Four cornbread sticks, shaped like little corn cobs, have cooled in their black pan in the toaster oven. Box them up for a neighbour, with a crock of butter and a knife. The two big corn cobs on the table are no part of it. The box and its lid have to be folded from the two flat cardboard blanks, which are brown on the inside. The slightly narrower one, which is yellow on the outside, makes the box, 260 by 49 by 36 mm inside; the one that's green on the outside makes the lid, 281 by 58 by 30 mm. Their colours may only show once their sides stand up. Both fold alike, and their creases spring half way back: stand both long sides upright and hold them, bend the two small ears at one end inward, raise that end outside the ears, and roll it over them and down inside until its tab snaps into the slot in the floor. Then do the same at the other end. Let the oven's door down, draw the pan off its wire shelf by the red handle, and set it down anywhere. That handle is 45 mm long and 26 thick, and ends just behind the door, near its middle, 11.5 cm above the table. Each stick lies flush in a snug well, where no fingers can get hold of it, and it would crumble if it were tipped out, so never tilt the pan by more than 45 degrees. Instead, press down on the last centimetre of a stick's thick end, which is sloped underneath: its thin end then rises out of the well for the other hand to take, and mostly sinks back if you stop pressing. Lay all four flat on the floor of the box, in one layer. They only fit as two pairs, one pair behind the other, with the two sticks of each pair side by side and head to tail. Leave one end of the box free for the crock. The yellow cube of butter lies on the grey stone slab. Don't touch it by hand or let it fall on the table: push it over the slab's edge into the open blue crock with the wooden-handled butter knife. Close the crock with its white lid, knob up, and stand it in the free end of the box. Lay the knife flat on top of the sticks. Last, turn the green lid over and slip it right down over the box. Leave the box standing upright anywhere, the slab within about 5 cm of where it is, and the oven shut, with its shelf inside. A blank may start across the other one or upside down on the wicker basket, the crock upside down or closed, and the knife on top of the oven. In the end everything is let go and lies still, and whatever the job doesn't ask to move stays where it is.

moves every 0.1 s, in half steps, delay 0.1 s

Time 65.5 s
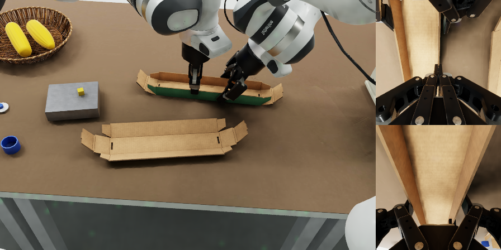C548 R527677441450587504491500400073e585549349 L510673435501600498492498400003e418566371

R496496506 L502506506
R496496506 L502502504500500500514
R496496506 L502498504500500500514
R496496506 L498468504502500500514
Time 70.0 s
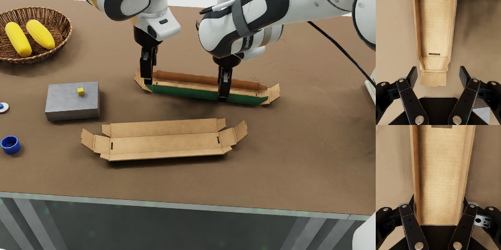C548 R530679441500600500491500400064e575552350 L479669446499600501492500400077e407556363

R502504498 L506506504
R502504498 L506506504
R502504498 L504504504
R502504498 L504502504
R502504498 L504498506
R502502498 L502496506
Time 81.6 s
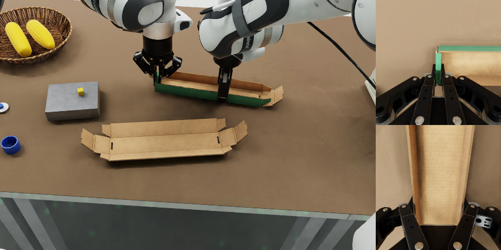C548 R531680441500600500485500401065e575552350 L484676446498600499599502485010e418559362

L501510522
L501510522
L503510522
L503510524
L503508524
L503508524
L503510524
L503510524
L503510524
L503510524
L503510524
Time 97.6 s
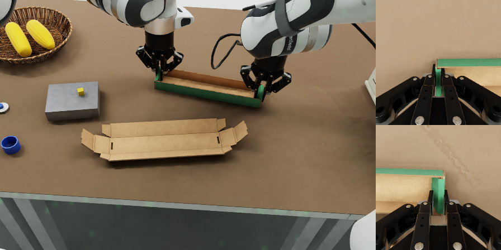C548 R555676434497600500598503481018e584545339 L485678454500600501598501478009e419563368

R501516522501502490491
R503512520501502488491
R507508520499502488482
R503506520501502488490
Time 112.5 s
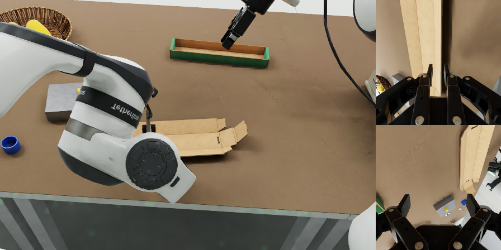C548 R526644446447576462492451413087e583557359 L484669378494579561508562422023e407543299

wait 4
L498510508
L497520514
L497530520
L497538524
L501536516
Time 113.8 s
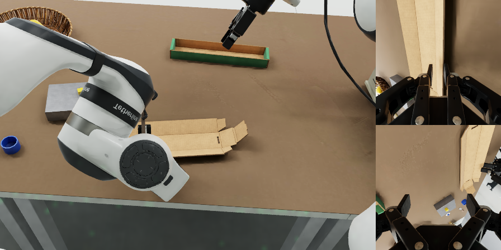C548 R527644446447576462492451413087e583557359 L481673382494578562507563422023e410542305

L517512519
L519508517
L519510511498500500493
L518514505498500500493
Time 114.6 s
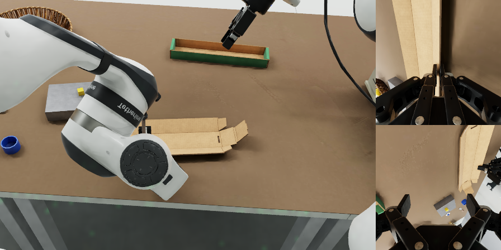C548 R527644446447576462492451413087e583557359 L481676384495578562507562422008e412542309

L514508503496498500492
L512510501496498500493
L512512499
L510512499
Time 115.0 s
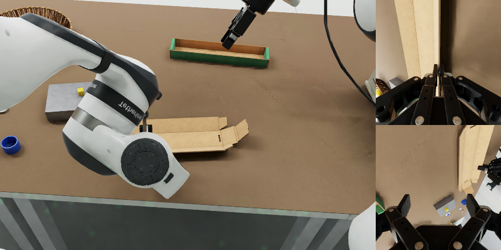C548 R526644446447576462492451413087e583557359 L482675385495578563507563423006e412542309

L510512499
L510514497
L510514497
L510514497
L510514497
L510514497
L510514497
L510514497
L510514497
L510514497
L508514498
L508514498
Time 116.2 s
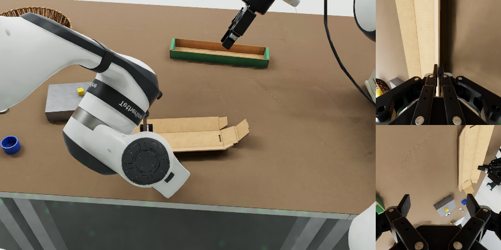C548 R526644446447576462492451413087e583557359 L482675385495578563508563423005e412542309

L512486503494500500494
L517458511492500500494
L521436515492502500495
L532434536488506499500
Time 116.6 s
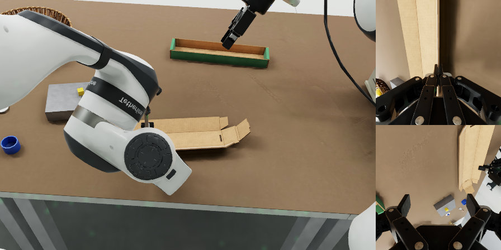C548 R526644446447576462492451413087e583557359 L483673385495579561508561421003e411542308

L543440558488510499500
L550452571486512499500
L557466581482512499496
L561480583476512497496
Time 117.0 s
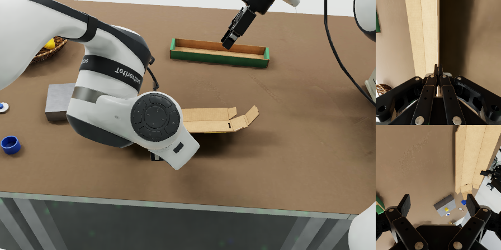C548 R526644446447576462492451413087e583557359 L488664393498581558506558419003e410542308

L563490587474512497496
L563498591472512500496
L563502593470512500496
L564504595470512500496
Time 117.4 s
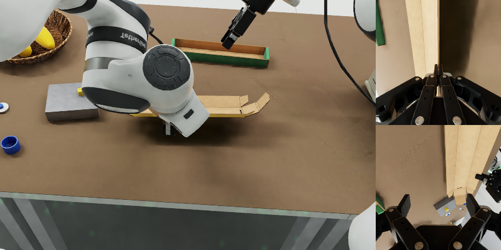C548 R526644446447576462492451413087e583557359 L495661405502586551502551414003e412542319

R500512500 L560508597468510502496
R500522502 L554510599468510504496
R500532502 L552512599468510506496
R500538504 L550512599466510508496
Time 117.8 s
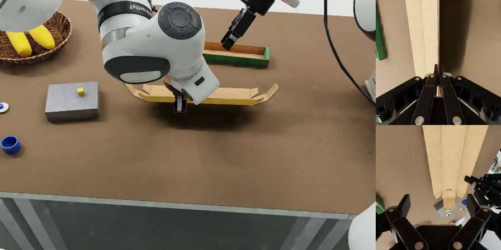C548 R526645446447576462492451413087e583557359 L501661418504592540498540408003e416545333

R500540506 L547512593466508508496
R500540508 L545512586468508506496
R498536508 L542512572472506504496
R499540510 L531510546478506503496
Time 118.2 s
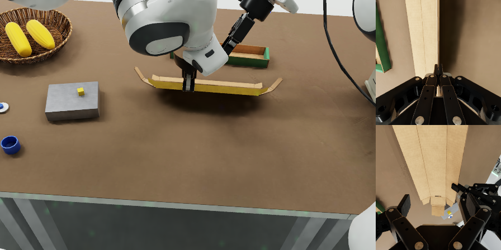C548 R527649445447576463490451414087e582557360 L506662431502596528494528404003e419550347

R499542510 L521506525484504503496
R499544512 L515502509488504503496
R499536510 L510498499492502502496
R499532510 L508494496492502502496
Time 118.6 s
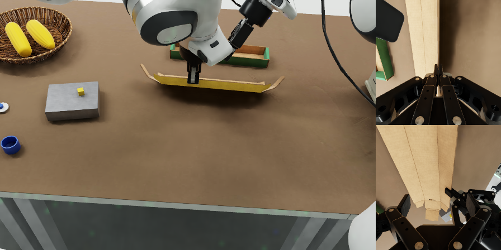C548 R527653446447576463490451414087e582558361 L509663436502597524493524403003e421554354

R497530510 L506494494492502502496
R497528510 L506494494492502502496
R497530510 L506494494492502502496
R497532512 L506496494492502502496
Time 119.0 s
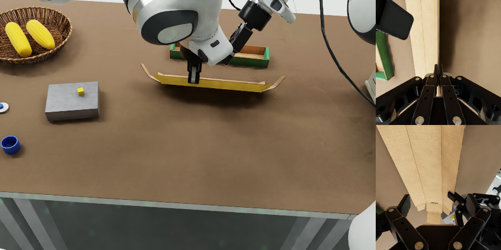C548 R527656446447576463490451414087e582559362 L509663436502597524493524403003e421554354

R497528510 L506496494492502502496
R497522510 L506496494492502500496
R497516510 L506496494492502500496
R497512510502498504500 L506496494492502500496
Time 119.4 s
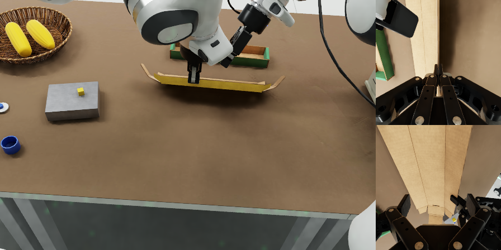C548 R527658446448576462490451414087e582560363 L509663436502597524493524403003e421554354

R497510510502498504500 L506496494492502502496
R497510510502496504500 L506496494492502502496
R496510508502496504500 L506496496494502502496
R496510508502496504500 L506496496
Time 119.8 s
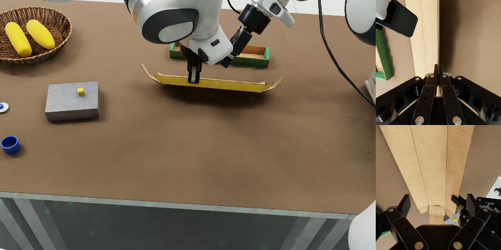C548 R527658446447576463490451414087e582560363 L509663436502597523493523403003e421554354

R496510508 L506498496
R496510508 L504498496
R496510508 L504498496
R496510508 L504498496
R496508508 L504498496
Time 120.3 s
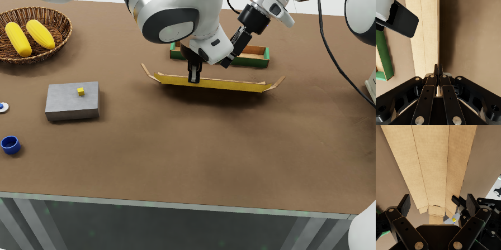C548 R527659446447576463491451413087e582560363 L509663436502597523493523403003e421554354

R498506508 L504498496
R498500508 L506498498
R498498506 L504500500
R498496504
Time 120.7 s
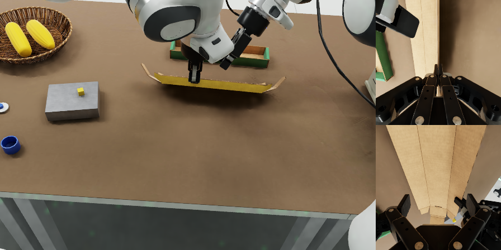C548 R527660447447576463492451413087e582561364 L509663435501598521492521403003e421554354

R500496504
R500496504
R500496504
R500496502
R500496502
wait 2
R500504502 L494512496492500500496
R500510500 L488522495484500501496
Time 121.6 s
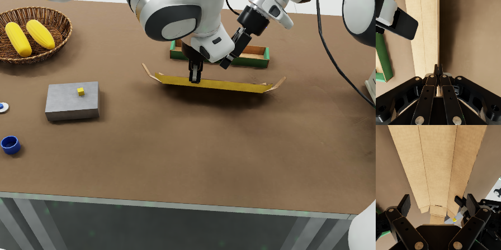C548 R527660447447576463492452413087e582561364 L509663435501598520492520402003e421555355

R500516500 L487532491480500501496
R500520500 L490536493480500501496
R500516502 L494530496486500501496
R500514502 L496528496486500501496
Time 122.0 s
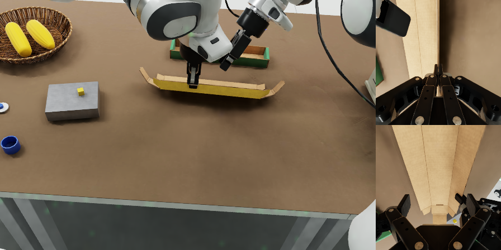C548 R527662447447576462492451413087e581562365 L508666433501599512491512401003e421556357

R498512502 L496526496484500501496
R498510502 L496522498484500501496
R498514502 L496522500486500501496
R498516500 L496524500490500501496
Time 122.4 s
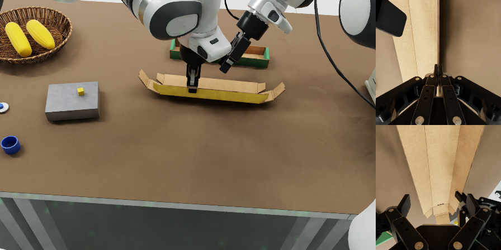C548 R527664447447576462492451413087e581562366 L508670433500600505491505400004e422558360

R500520500 L498524500492500500496
R500520500 L498524500494500500496
R500516500 L498516500
R498510498 L498510500
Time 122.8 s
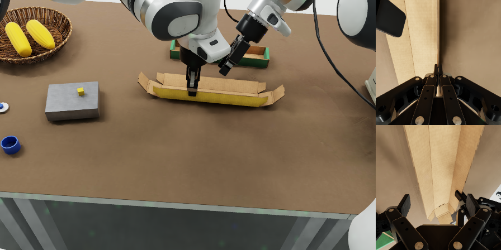C548 R527666447447576462492451413087e581563366 L508672433500600501491501400004e422560363

R498504498 L496506500
L496506500
L496506500
L496506500
L496506500
L496506500
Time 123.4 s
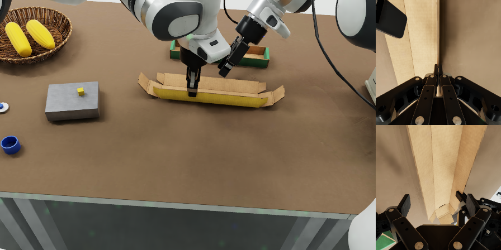C548 R527667447447576462492451413087e581564367 L508673433500600500491500400004e422561363

L496506500
L496506500
L496506500
L496506500
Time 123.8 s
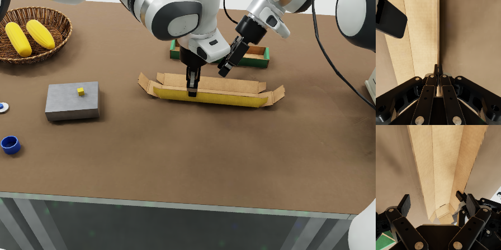C548 R527667447447576462492451413087e581564367 L508673433500600500491500400004e422561364

L496506500
L496506500
L496506500
L496506500
L496506500
R502496498 L496506500
R502506498 L498506500
R504516496 L500508500
R504524492 L500508500
R503530490 L500508500
R501528488 L500508500
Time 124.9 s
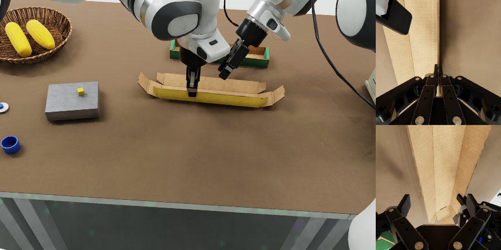C548 R527670447447576463492452413087e581564367 L508673433500600500491500400004e422561364

R501524488 L500508500
R500516492 L500508500
R500508496 L500508500
R498504492 L500508500
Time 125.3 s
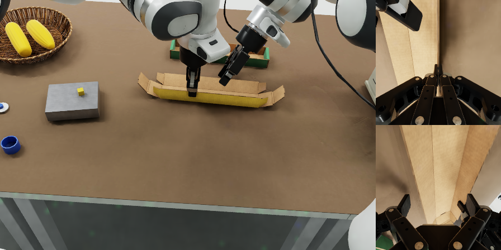C548 R527673445447576463492451413087e581564367 L508673433500600500491500400004e422561364

R497500488 L500508500
R497500480 L500508500
R499498476 L500508500
R499496474 L500508500
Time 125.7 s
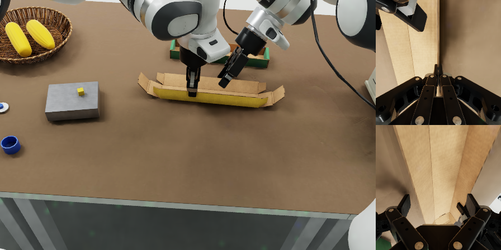C548 R527674443447576462492451413087e581563366 L508673433500600500491500400003e422561364

R498494472 L500508500
R498494472 L500508500
R498494472 L500508500
R499496480 L500508500
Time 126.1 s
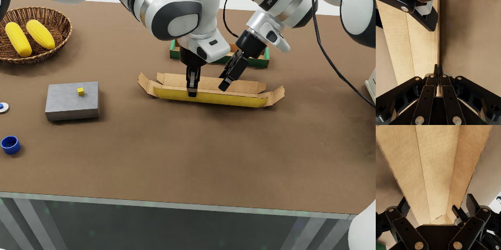C548 R527674440446576462492451413087e581561365 L508673433500600500491500400003e422561364

R499496484 L500508500
R499494482 L500508500
R499492480 L500508500
R499490478 L500508500
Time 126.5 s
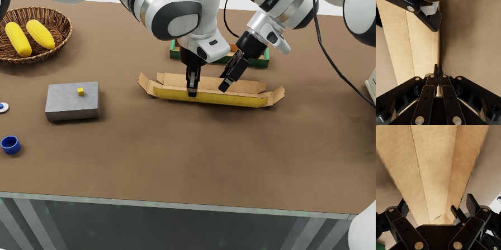C548 R527673440446576464492452413087e581560363 L508673433500600500491500400003e422561364

R499488478 L500508500
R499488478 L500508500
R499488478 L500508500
R497488478 L500508500
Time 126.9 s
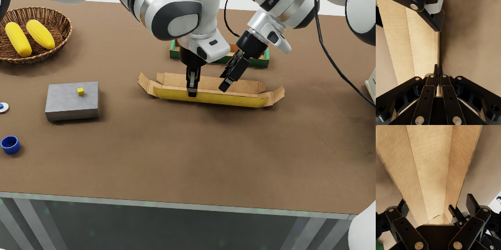C548 R527672439446576464492452412087e581559362 L508673433500600500491500400003e422561364

R497486478 L500508500
R497488478 L500508502
R497488478 L500508502
R497490480 L500508502
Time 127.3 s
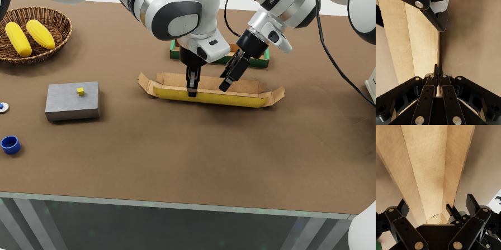C548 R527671438446576464492452412087e582558361 L508673433500600500491500400003e422561364

R497492482 L500508500
R497494484 L500508502
R497494486 L500508502
R497496488 L500508502
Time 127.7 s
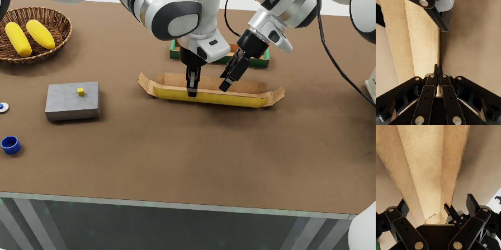C548 R527670437446576464492452412087e582558360 L508673432500600500491500400003e422561364

R497496490 L500508502
R498498492 L500508502
R498498492 L500508502
R498498492 L500508502
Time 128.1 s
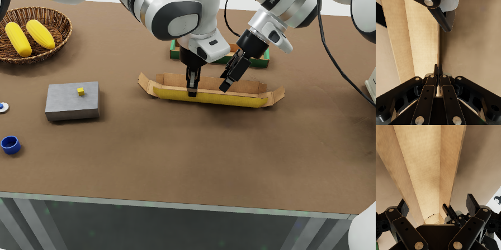C548 R527670436446576464492452412087e582557360 L508673432500600500491500400003e422561364

R498498492 L500508502
R498498494 L500508502
R498498494 L500508502
R498498494 L500508502
R498498494 L500508502
R498498494 L500508502
R498498494 L500508502
R498498494 L500508502
R498498494 L500508502
R498498496 L500508502
R500500496 L500508502
R500500496 L500508502
R500500496 L500508502
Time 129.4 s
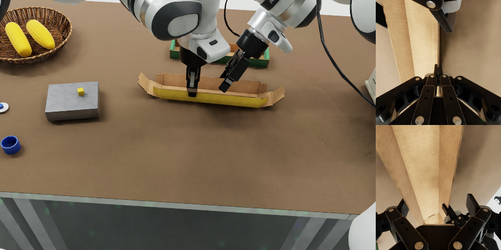C548 R526670436447576464492452412088e581557359 L508673432500600500491500400003e422561364

R500500496 L502508502
R500504492510500499500 L502508502
R499508490522500499500 L502508502
R499514488534500498500 L502508502
R499516488542500498500 L502508502
R501516490544500497500 L502508502
R504514494544500497500 L502508502
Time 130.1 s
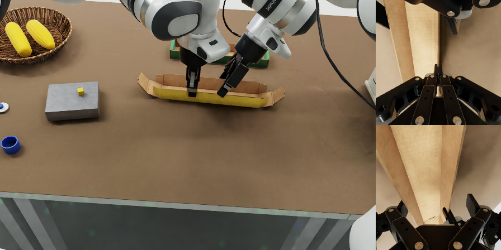C548 R526672435448581474491464407088e581553354 L508673432500600500491500400003e422561364

R506514496544500497500 L502508502
R506516498544500497500 L502508502
R506516498544498497500 L502508502
R508516498544498497500 L502508502
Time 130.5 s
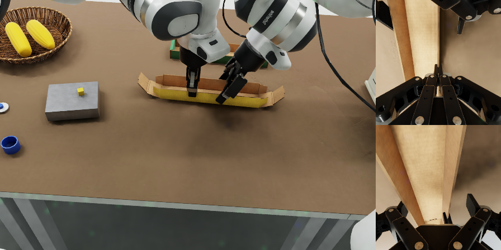C548 R525674434449586491490483402088e581549347 L508673432500600500491500400003e422561364

R508512498532498496500 L502508502
R508508500520498497500 L502508502
R510504507512498497492 L502508502
R511504513508498500492 L502508502
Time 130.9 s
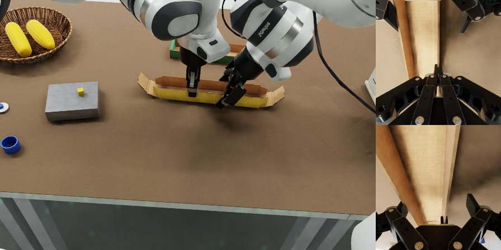C548 R525676433450587502490497401087e581547343 L508673432500600500491500400003e422561364

R513504519508498500485 L502508502
R511506517504498500492 L502508502
R513506521504498500485 L502508502
R511510519502498500491 L502508502
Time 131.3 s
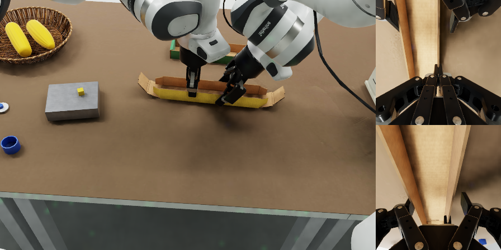C548 R526675435451587504489499401072e581547342 L508673432500600500491500400003e422561364

R511510517502498500492 L502508502
R509514514 L502508502
R509514512 L500504502500500500514
R509514512 L500500502500500500514
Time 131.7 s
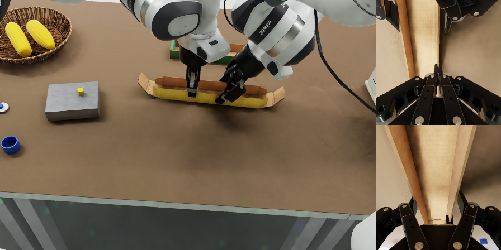C548 R526675436451587505489500401064e581547342 L508673432500600499491499400003e422561364

R509514512 L498470502500500500514
R509512516 L498434506
R509510518 L500414506
R509510518 L475420515504502500518
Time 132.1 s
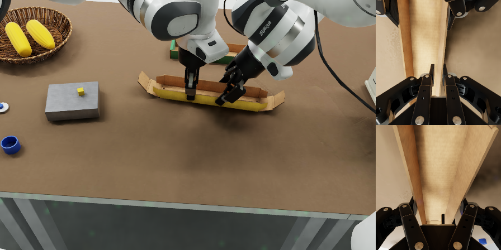C548 R526675435450587504489499401064e581547343 L507673432500600497491497400017e421561364

R507510518 L447436521506502500518
R503506516 L441454521506502500517
R499504514 L425470520504500500521
R497502512 L419482517504500500516
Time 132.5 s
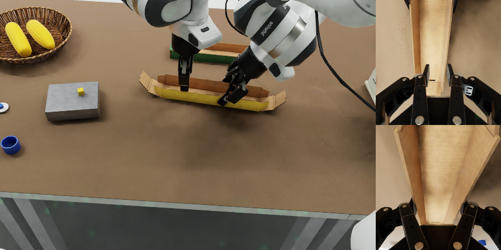C548 R528676436451587504490499400064e581547343 L502668437500600498491498400035e419559363

R497502512 L429484512506500500516
R499504512502500492500 L433484512508502498519
R501504512499500484500 L441482511508502498517
R503504510499500478500 L444480509508502498517
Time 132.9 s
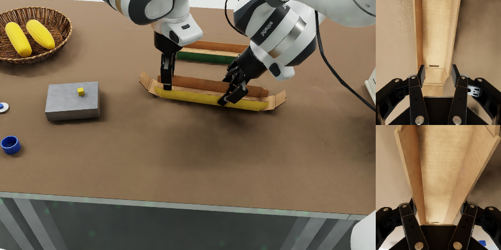C548 R528676436451587504491499400064e581547344 L491670440499600496491496400057e415558363

R500504508499502476500 L451478511510500497506
R498502506501504482500 L460476508510500499500
R500502506500504472500 L474476503510500499500
R504502508500504462500 L488472499510500499500
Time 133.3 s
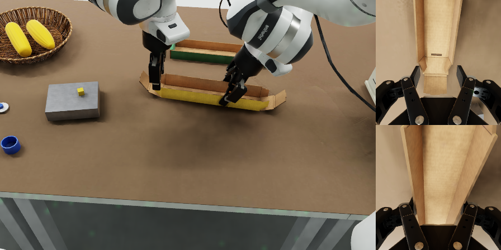C548 R529677436460592502492499400064e580548344 L484671442499600496491496400068e412557362

R506502508499504454500 L496470498510502497500
R504502508499506452500 L496470498510502497500
R504502508497506450500 L496470498510500497500
R506500508497506450500 L496470500510500499500
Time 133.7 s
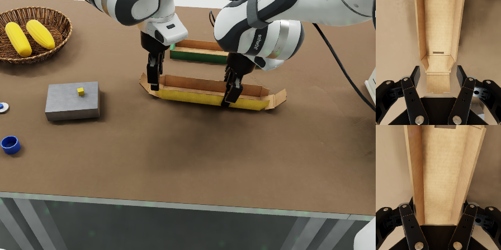C548 R531678436481598501493500400064e578548344 L484671442500600496491496401068e412557362

R503502510498506464500 L496470500510500499500
R499504510499506478500 L496470500510500499500
R497508510501504490500 L496470500510500499500
R497510510502504494500 L496470500510500499500
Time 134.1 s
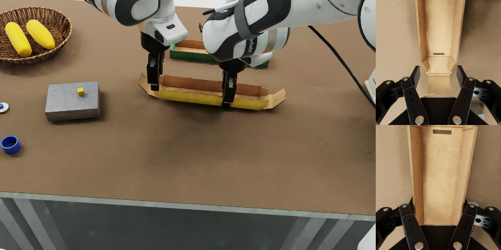C548 R532679436498600499492499400064e574549345 L484671441500600496491496401068e412557362

R496506508 L496470500510500499500
R496504506 L494470500508500500500
R496500506502504496491 L496474500506500500500
R496498506502504496491 L496482500
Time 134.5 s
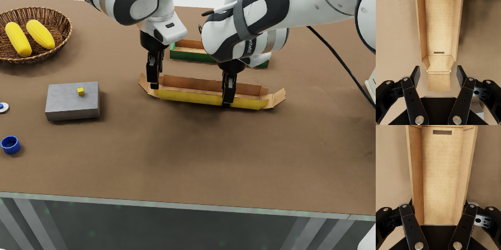C548 R532679436499600499492499400064e574550345 L483669441500600498491498400068e412555360

R496498506502504496491 L500492500
R496502502
R496502502 L504498502
R496502502 L504498504
